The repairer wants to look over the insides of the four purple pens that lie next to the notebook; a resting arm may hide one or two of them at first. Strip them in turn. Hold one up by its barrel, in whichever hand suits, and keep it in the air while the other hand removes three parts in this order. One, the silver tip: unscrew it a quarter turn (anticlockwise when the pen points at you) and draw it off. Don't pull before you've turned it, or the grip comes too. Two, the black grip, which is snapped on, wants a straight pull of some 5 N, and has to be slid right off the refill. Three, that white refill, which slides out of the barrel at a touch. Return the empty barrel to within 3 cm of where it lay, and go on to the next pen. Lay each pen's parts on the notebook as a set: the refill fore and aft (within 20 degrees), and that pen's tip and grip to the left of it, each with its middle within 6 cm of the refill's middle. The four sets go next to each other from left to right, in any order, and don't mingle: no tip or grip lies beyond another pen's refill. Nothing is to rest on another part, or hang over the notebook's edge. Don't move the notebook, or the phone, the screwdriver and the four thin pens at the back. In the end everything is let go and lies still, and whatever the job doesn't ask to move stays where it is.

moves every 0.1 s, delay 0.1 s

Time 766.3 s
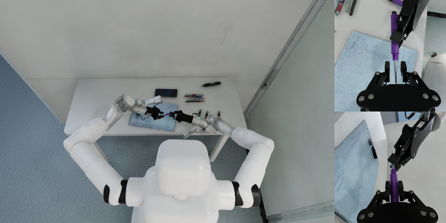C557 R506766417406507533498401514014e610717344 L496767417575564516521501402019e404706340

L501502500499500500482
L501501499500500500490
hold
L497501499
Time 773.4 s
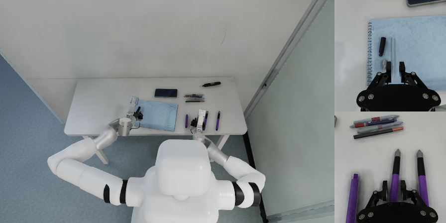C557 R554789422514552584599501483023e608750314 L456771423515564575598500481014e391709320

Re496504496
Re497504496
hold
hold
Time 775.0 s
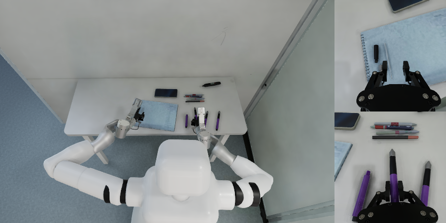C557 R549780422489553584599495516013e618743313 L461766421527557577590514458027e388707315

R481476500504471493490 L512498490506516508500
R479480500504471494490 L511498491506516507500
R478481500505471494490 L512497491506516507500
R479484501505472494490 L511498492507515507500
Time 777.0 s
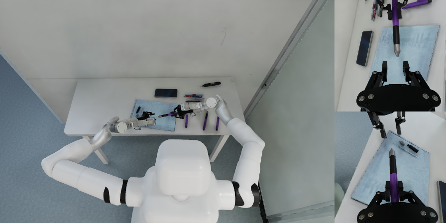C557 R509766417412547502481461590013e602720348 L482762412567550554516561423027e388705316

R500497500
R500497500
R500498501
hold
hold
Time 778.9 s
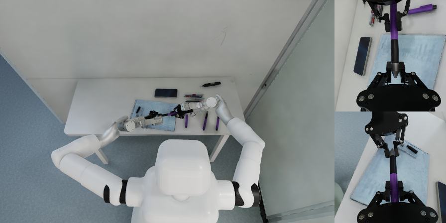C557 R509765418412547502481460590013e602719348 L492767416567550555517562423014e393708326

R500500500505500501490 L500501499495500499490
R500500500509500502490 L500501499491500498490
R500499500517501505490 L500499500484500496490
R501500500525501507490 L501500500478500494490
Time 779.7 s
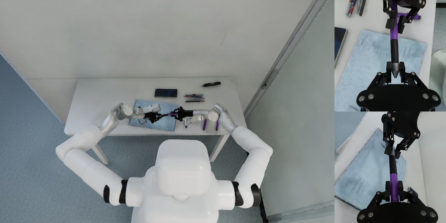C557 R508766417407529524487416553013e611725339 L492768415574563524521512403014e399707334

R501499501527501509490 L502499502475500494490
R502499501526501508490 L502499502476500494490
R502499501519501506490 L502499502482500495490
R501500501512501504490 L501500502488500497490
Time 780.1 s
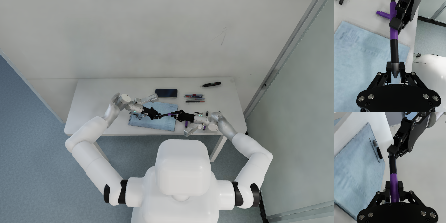C557 R509766417406511531495402519013e612730335 L492767415579562502520478405014e406707342

R500500501506501503490 L497501501494500499490
L495501500
Re500496503 L485501497
R501499502e501495503 L475501495
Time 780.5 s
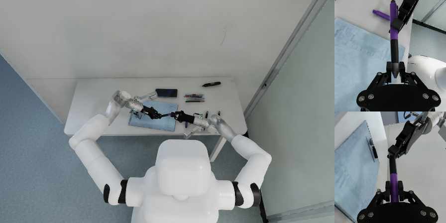C557 R508766417406507532498401514013e611731335 L490767414579561498520472406014e407707342

R502500502 L467502496502492501490
R501502501 L466501498504487502490
R501503500 L466503503505480502490
L470505511506475503490
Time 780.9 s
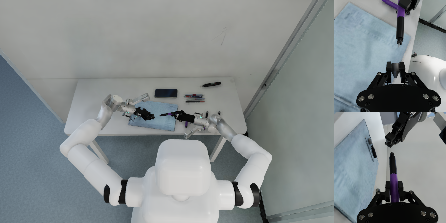C557 R509766417406507533498401514013e612730335 L478769416577562516537477410014e399707334

L475511514506473504490
L480514516506473504490
L486519515505474505490
L489522514505474505490
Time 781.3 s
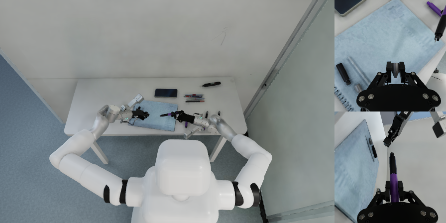C557 R509766417406507533498401514013e612730335 L469774424559564550571489430014e393709325

L494525510504475505490
L496527507503475506490
L503525503502481504490
L506523500502487503490
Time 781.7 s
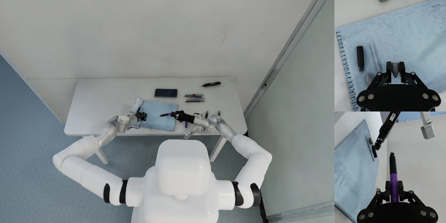C557 R509766417406507533498401514013e612730335 L465784428533564569591498459014e394714325

L503516500501493502490
L504510498
L501503500
hold
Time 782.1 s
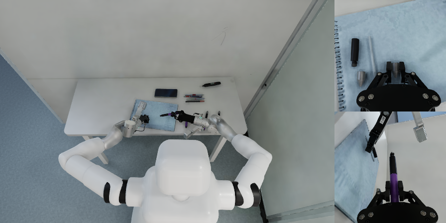C557 R509766417406507533498401514013e612730335 L466789428528564572593500464014e396718326

hold
hold
L499496501500500500514
L499492501500501500510
L501481499501507499509
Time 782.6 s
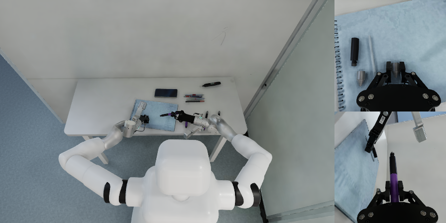C557 R509766417406507533498401514013e612730335 L467788428528564571593500463022e396716326

L502472498501513499500
L502466495501520500500
L504464493502525500500
L505468489502526500500
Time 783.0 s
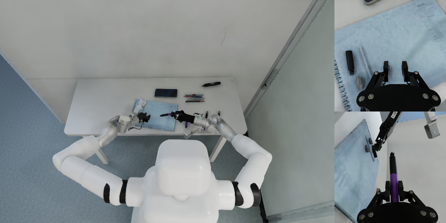C557 R509766417406507533498401514014e612730335 L471777424549563560578499438023e393711324

L508473487501525500500
L514477485501526500505
L518478486502526500505
L523483489501526500500
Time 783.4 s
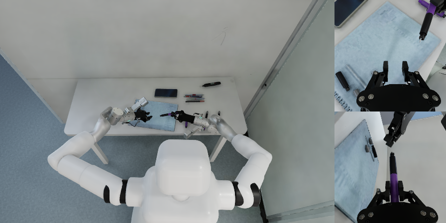C557 R509766417406507533498401514014e612730335 L477768417568563538549499413027e393707325

L527486493501525500500
L522491498501519500500
L516494501501513499500
L507498502501506500500
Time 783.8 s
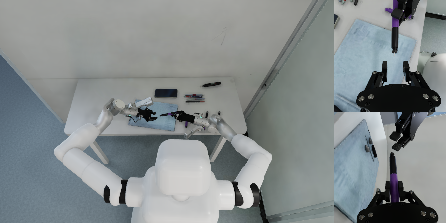C557 R509766417406507533498401514014e612730335 L486764414577562517522500402027e397706332

L502499502
hold
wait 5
L504501502
L509502503
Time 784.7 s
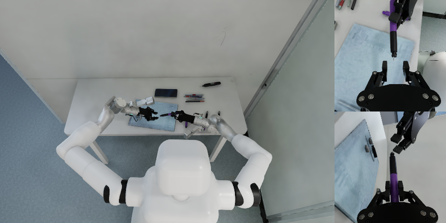C557 R509766417406507533498401514014e612730335 L486764415577562517521500402027e399706335

L518504504499500501500
L525506506499500502500
L526506506499500502500
L524505506
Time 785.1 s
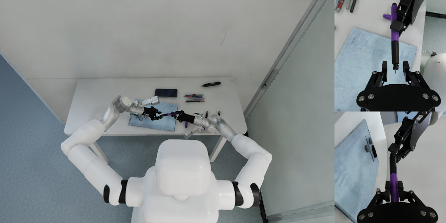C557 R509766417406507533498401514014e612730335 L495766417575564517521500402027e402707338

L515503504
L509502501
L503502500499500500473
L502501499499500500473
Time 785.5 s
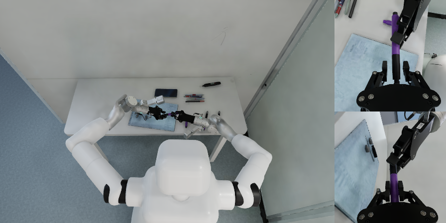C557 R509766417406507533498401514014e612730335 L499767418575564516521500402018e405708341

L501501499500500500483
L500501500500500500488
L497501499500500500488
L494500498500500500488
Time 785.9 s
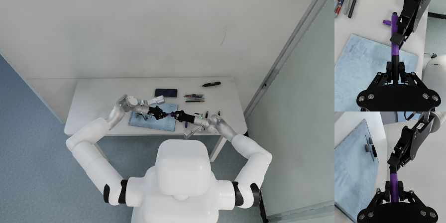C557 R509766417406507533498401514014e612730335 L499767418575564516521500402013e405708341

L483500495
L472501493
R503501503 L461502492
L462500490
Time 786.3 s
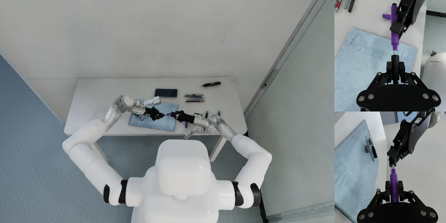C557 R509766417406507533498401514014e612730335 L490767415575564516521500402013e401707337

L470500493
L479500495
L486500501500496500490
L488501507500491500490
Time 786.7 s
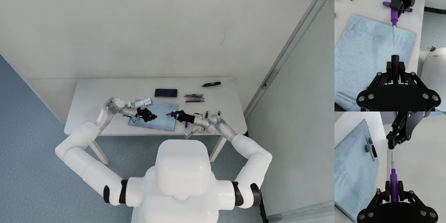C557 R509766417406507533498401514014e612730335 L481767414574565518523500403013e397706332

L486504517500482500490
L483507524500475499490
L483511528500473499490
L485514529500472500490
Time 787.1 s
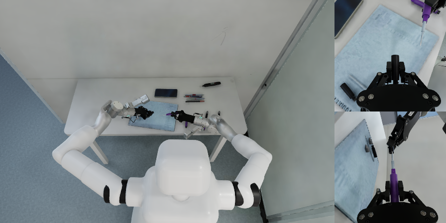C557 R509766417406507533498401514014e612730335 L474770425565564541554500416013e396708329

L488517528500472500490
L492520526500472499490
L494526522499473499490
L497530517499473499490
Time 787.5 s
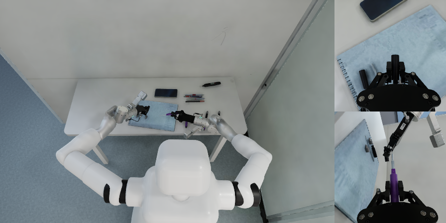C557 R509766417406507533498401514014e612730335 L468776436545564563581501441013e397712330

L500529510500479499490
L503528505500484499490
L502519502500491499490
L504511500
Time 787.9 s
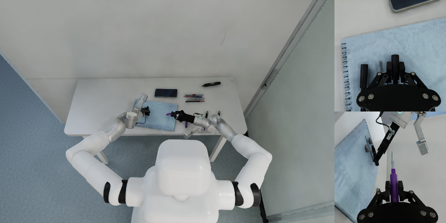C557 R509766417406507533498401514014e612730335 L468788440525564573594500467013e402720333

L500504501
hold
hold
hold
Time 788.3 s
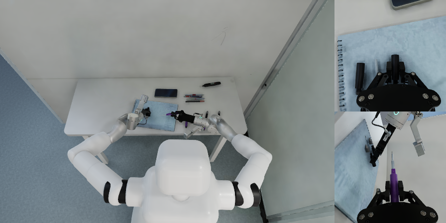C557 R509766417406507533498401514014e612730335 L468789441525564573595500468013e403721333

L500496500500501500514
L500491500500501500511
L501479497500508500509
L502470494500514500500
L501465487501521500500
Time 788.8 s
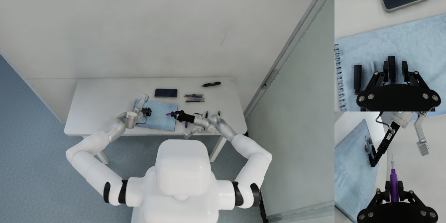C557 R509766417406507533498401514014e612730335 L470783439534564569590499457023e400718332

L504466480501526500500
L504471474501526501500
L507474472501526501500
L512478470501528500495
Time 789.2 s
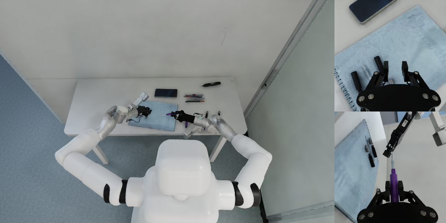C557 R509766417406507533498401514014e612730335 L474771428558564551566499425023e396710328

L514480471501527500495
L518484475500526500500
L523486479500526500500
L521491489501519500500
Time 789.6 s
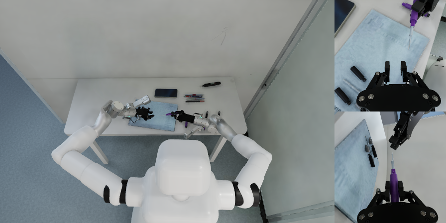C557 R509766417406507533498401514014e612730335 L482765416574563524532499405019e396706330

L516495496501512500500
L508498499500506500500
L503499501
hold
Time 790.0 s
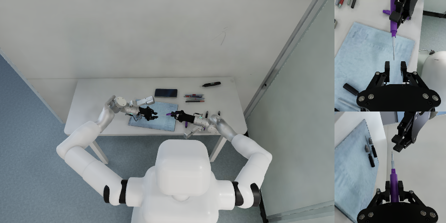C557 R509766417406507533498401514014e612730335 L486764415576563516521499402019e398706334

hold
hold
L504500501
L509501502
L518504505500501501500
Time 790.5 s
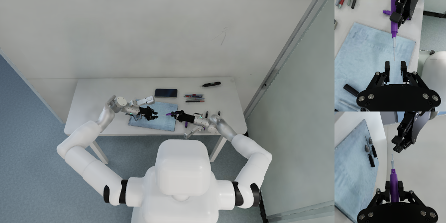C557 R509766417406507533498401514014e612730335 L487764415576563516521500402019e400706335

L524506507
L525506506500502501500
L523505505
L515505503
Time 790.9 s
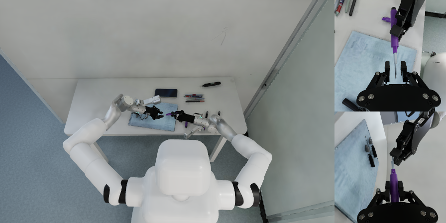C557 R509766417406507533498401514014e612730335 L496766417575564515519501402019e404707340

L509503501
L502502501499500501481
L501502500499500500481
L500501500500500500490
